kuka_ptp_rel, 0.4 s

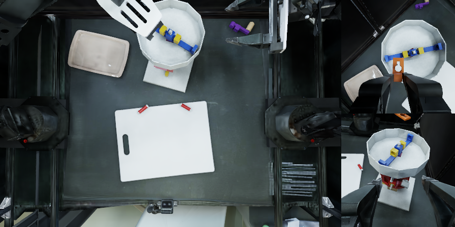R joints -66 -17 33 77 61 -105, 233 -151 298, 0 94 -34, 99 4 11, 61. L joints 26 15 -39 7 94 -20, 226 52 330, 23 -22 -95, -70 -71 0, 13. Camera 15 -8 701, 3 -1 -100, 0 -100 1

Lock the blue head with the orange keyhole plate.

R: GRIP(61.6)
L: PTP_REL {A1 -2.67, A2 9.01, A3 -11.92, A4 1.84, A5 3.38, A6 -4.69}
L: GRIP(0.0)
